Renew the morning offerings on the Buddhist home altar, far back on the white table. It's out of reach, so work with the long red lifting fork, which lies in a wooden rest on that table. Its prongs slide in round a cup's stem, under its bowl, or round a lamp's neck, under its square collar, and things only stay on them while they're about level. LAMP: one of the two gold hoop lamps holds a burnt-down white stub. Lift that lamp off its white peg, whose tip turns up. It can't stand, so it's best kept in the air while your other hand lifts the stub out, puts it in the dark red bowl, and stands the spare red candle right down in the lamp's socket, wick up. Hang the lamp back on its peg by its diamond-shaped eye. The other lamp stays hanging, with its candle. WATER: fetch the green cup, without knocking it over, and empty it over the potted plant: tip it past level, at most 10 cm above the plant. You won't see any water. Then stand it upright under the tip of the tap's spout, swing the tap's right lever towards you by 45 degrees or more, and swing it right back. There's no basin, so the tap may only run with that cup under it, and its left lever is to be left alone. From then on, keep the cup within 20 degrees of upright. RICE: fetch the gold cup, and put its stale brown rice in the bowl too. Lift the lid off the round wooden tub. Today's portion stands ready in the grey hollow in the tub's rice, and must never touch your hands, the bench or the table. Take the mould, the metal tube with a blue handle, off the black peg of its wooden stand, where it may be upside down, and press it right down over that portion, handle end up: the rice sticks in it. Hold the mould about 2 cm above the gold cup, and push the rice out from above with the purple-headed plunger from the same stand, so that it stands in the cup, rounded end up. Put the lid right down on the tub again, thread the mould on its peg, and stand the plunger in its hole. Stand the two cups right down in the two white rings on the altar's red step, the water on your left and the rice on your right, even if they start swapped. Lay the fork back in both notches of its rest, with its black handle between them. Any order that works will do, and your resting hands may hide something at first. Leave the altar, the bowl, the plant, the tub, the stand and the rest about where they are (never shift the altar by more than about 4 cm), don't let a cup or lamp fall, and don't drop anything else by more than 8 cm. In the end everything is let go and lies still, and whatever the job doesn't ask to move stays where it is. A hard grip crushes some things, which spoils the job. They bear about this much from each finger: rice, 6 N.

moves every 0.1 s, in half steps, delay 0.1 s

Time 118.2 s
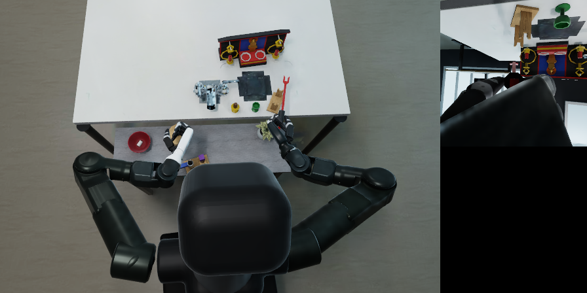C573 R557759358521546586402507521021e615719284 L456764348463549579593512536033e400725297

R543490573502512499490
R527488549503508501490
R514498551503506501490
R511514560502508499490
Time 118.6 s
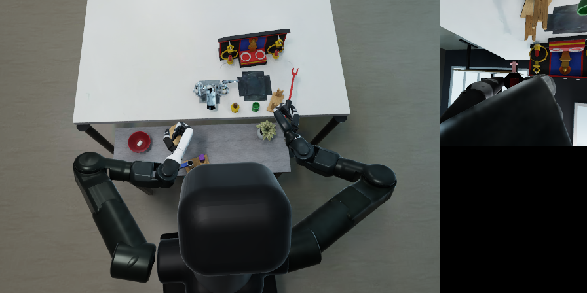C573 R563759369526545586404507526021e613718287 L456764348463549579593512536033e400725297

R515518574502512499490
R501510549501506502490
R489520545501504502490
R482534553501506502490
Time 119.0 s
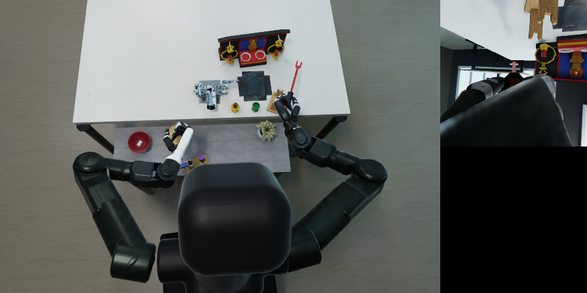C573 R566763379531544584405508531021e608722292 L456764348463549579593512536033e400725297

R479544559501508502490
R473530539
R473532525
R479536519498500501490
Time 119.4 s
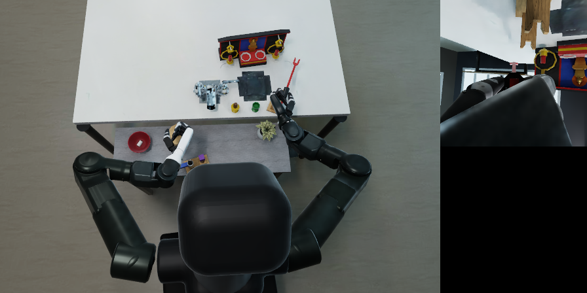C573 R563770387534544583406507534021e601728297 L456764348463549579593512536033e400725297

R487540516
R482534512498502501490
R488520508
R492518503
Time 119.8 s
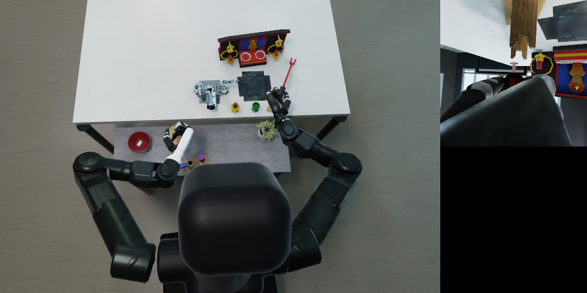C573 R561775390535545582407507536021e597731298 L456764348463549579593512536033e400725297

R497518499
R499520498
R499520498
R499518498
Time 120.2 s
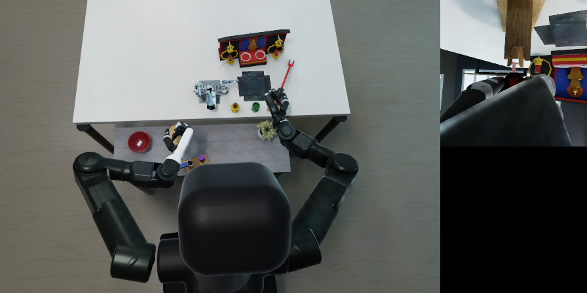C573 R561778390535544583407507536021e595733299 L456764348463549579593512536033e400725297

R499518498
R502516499
R502510499e497514492
R502504499e500512493
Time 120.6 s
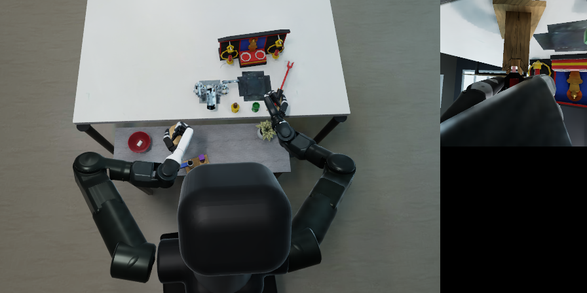C573 R560780390534544583407506535021e595735298 L456764348463549579593512536033e400725297

R502508496
R502510496
R502504499
hold
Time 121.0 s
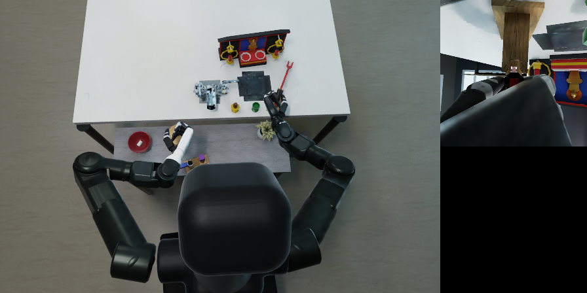C573 R560781390535544583407506536021e594736298 L456764348463549579593512536033e400725297

hold
hold
hold
R504508502
R504514502
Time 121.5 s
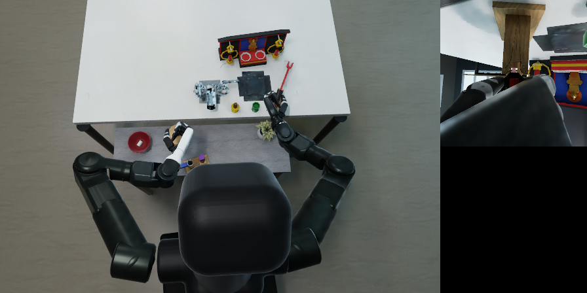C573 R561781390535544582407507536021e594737298 L456764348463549579593512536033e400725297

R501516502500498500490
R496510501
R497510499
R499514498
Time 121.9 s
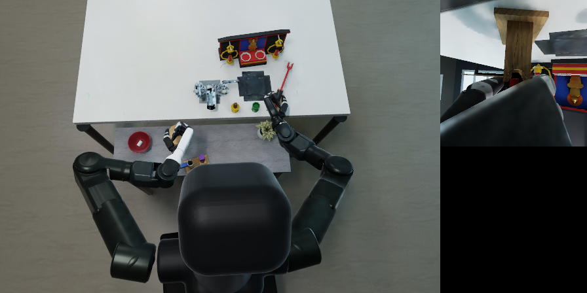C573 R561783391535544583407507535021e593738298 L456764348463549579593512536033e400725297

R499518498
R499516498
R499508498
hold
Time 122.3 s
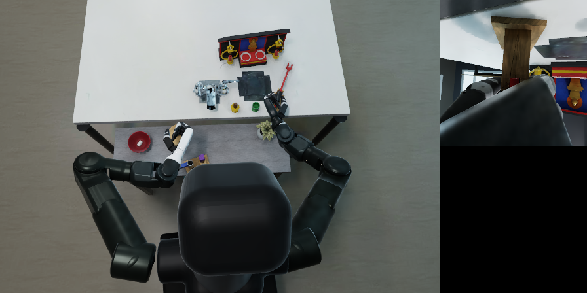C573 R561785391535544583407507535021e592739297 L456764348463549579593512536033e400725297

R499502498500500500532
R499502498500500500532
R499502498500500500518e500510493
R499502498500500500505e500510493
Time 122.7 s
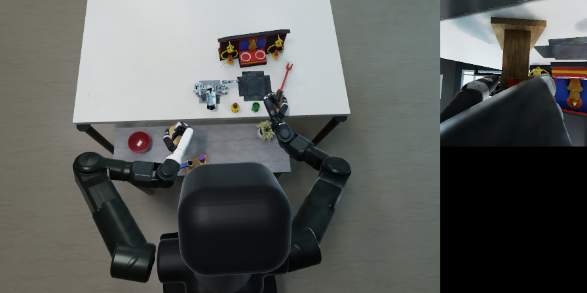C573 R561785391535543583407507535038e592739297 L456764348463549579593512536033e400725297

R499508496
R499506496
hold
hold
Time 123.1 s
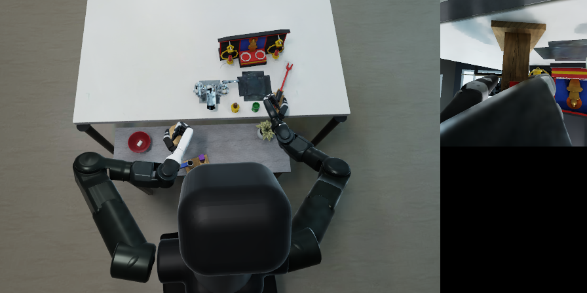C573 R561786390535544583407508535039e592740297 L456764348463549579593512536033e400725297

hold
hold
hold
R494484480
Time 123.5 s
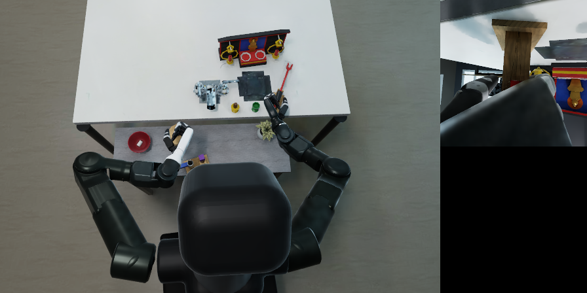C573 R561786391535544583407508536039e593740296 L456764348463549579593512536033e400725297

R489470462499502498500
R486460449
R488458448500500500500
R482474457497488499513
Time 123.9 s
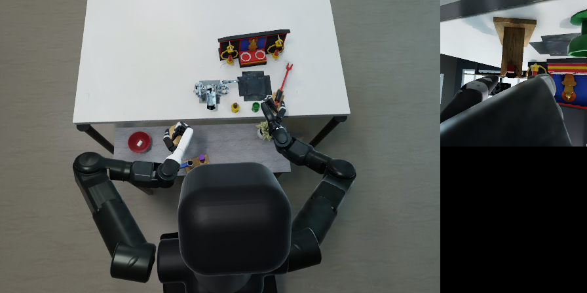C573 R556779382535544583407508535039e597738294 L456764348463549579593512536033e400725297

R478494467496480498513
R473504470495472496508
R463504469494466499500
R463504469494464499500
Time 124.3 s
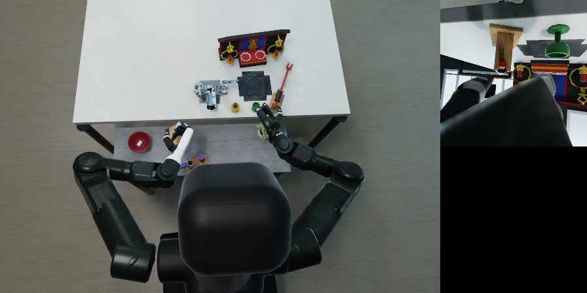C573 R549780375519548586402510516049e601735292 L456764348463549579593512536033e400725297

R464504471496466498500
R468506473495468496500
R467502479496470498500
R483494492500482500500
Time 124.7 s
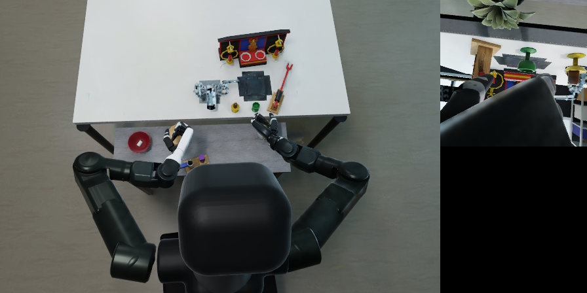C573 R541784368499553585401513491049e603732292 L456764348463549579593512536033e400725297

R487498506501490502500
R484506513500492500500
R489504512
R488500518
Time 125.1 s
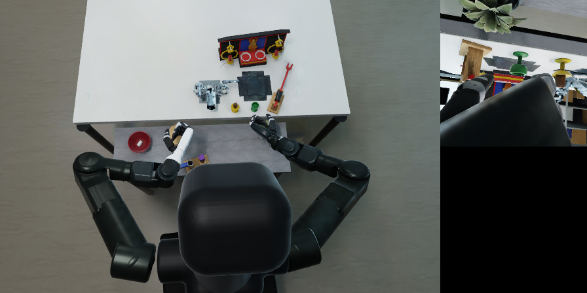C573 R539785368495553584402514486049e603732293 L456764348463549579593512536033e400725297

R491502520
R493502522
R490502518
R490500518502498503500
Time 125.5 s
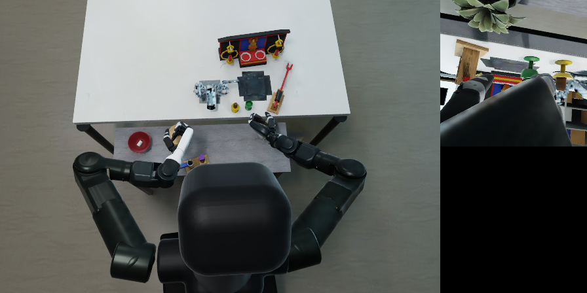C573 R539787371495553584402514485049e601733294 L456764348463549579593512536033e400725297

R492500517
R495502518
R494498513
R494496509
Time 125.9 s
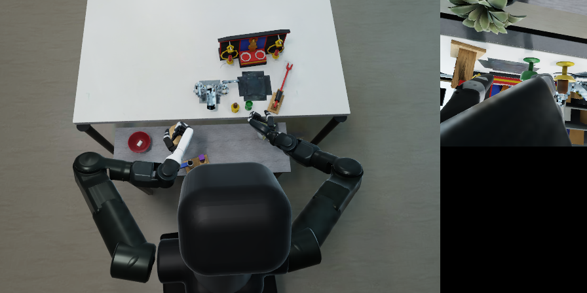C573 R539788374494553584402514485049e599734295 L456764348463549579593512536033e400725297

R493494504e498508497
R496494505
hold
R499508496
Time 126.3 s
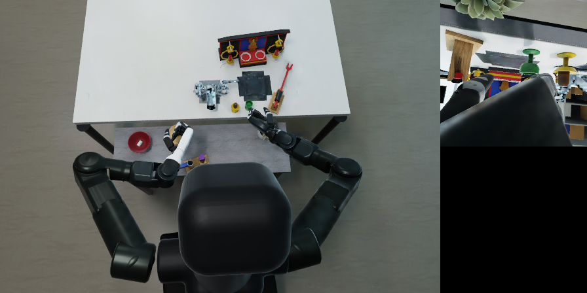C573 R538787375493552585402513484049e599734295 L456764348463549579593512536033e400725297

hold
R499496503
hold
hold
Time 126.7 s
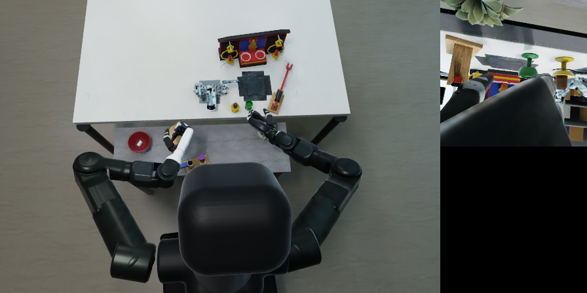C573 R537787375493552585402512484049e599734295 L456764348463549579593512536033e400725297

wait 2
R490502499497496499496
R481502500492492498500
R478502503492492498500
R484492508
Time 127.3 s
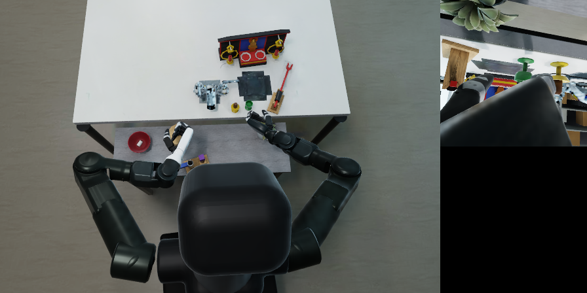C573 R535788374491556582403513480049e598734296 L456764348463549579593512536033e400725297

R487494509500496500500
R487496509498494501500
R485496510
R484494513500496500500
